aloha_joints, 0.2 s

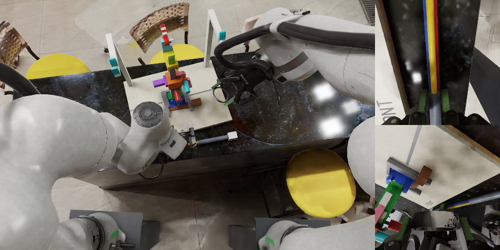R joints 1 14 8 -130 51 121 16, 451 -82 129, -24 66 -71, -71 -62 -34, 59. L joints -34 4 1 -164 0 169 44, 290 110 17, 0 0 -100, -97 -23 0, 15. Camera 75 5 917, 32 2 -95, 4 -100 -1
[-0.601, 0.078, 0.015, -2.870, 0.007, 2.950, 0.773, 0.17, 0.019, 0.238, 0.145, -2.268, 0.892, 2.110, 0.286, 0.69]

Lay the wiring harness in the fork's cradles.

[-0.601, 0.078, 0.015, -2.870, 0.007, 2.950, 0.773, 0.00, -0.005, 0.178, 0.146, -2.295, 0.890, 2.092, 0.036, 0.22]
